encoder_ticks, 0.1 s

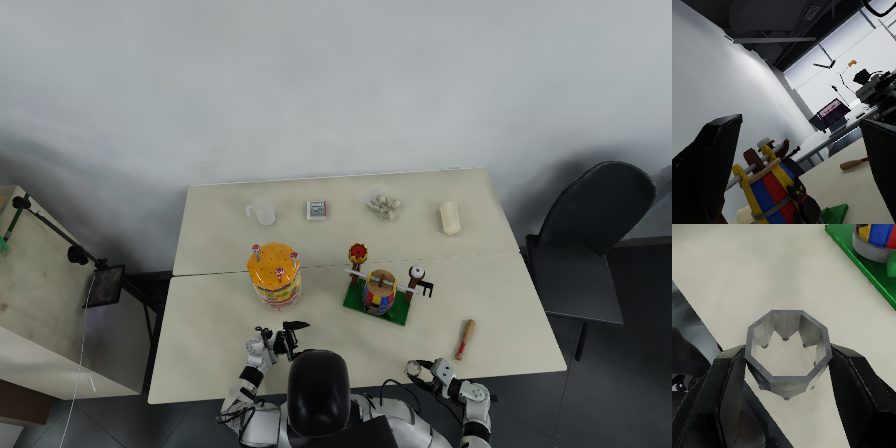R joints 36 -55 -20 3 50 -20 74, 138 -248 69, 53 76 -39, 80 -59 -8, 42. L joints -29 35 -30 13 -53 -65 -72, 204 36 186, -10 -85 51, -74 -27 -61, 66. Camera -106 -13 1159, 57 -3 -82, -5 -100 0
2452,1421,1820,2081,2615,1821,2884,42,1720,2444,1706,2201,1447,1306,1230,66

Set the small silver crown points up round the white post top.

2473,1378,1846,1982,2732,1901,2850,0,1720,2444,1706,2201,1447,1306,1230,66
